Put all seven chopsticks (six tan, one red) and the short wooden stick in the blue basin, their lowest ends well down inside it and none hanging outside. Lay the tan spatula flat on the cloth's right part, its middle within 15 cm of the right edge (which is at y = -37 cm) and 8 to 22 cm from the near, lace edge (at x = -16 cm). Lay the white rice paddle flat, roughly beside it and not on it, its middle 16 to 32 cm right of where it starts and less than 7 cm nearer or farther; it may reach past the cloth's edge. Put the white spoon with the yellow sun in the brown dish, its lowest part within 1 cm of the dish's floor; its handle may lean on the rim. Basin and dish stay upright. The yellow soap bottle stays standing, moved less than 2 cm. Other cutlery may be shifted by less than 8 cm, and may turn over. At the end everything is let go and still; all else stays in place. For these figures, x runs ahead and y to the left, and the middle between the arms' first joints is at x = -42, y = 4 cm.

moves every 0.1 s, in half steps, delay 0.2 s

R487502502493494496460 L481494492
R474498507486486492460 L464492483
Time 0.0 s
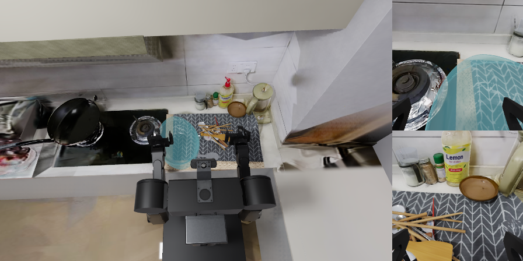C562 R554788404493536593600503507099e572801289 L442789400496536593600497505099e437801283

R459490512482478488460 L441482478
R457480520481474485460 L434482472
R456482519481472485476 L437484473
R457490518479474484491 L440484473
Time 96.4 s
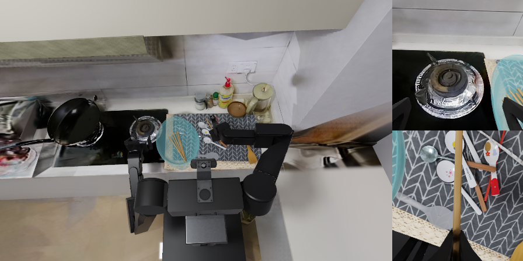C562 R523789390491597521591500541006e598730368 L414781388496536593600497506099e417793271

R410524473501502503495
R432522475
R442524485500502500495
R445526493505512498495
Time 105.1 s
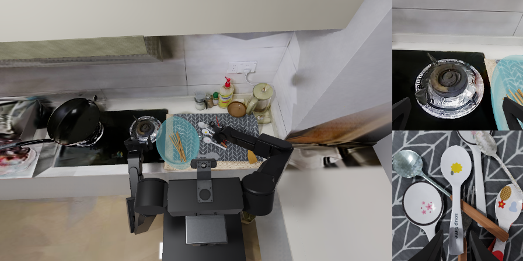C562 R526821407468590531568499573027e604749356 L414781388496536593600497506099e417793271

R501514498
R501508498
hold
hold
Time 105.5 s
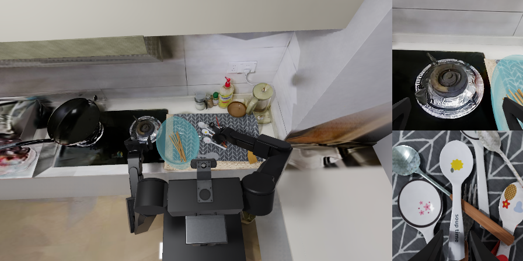C562 R526823407468590530568499573027e604750356 L414781388496536593600497506099e417793271

hold
R500506500
R500512500
R501512498498500499473
R502508496498498499473
R501502498500500500485
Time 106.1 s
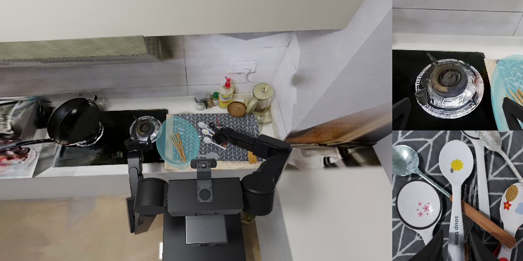C562 R526824407468590531568499573021e603751356 L414781388496536593600497506099e417793271

R503500499500500500486
R503500499498500499485
R503484499
R502466501
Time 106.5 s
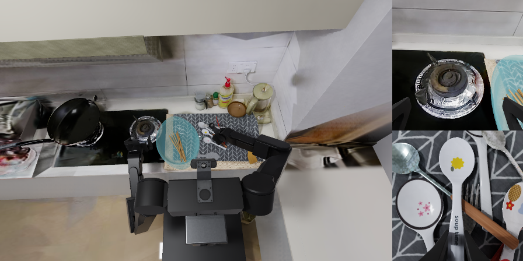C562 R525825407467590530567500574015e603751356 L414781388496536593600497506099e417793271

R501438503
R497412505
R501408514507500504490
R504418518509500505490
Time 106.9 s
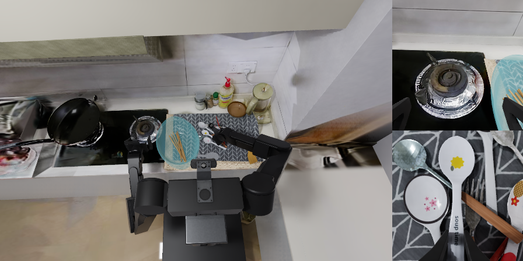C562 R525822404470591527567501574015e603750356 L414781388496536593600497506099e417793271

R502450508
R504470505
R505476507
R507476508
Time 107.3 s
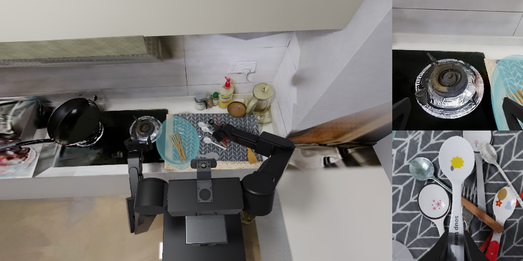C562 R525813405468590529567500574015e606746357 L414781388496536593600497506099e417793271

R507476508
R507476508
R504480509
R500488504
hold
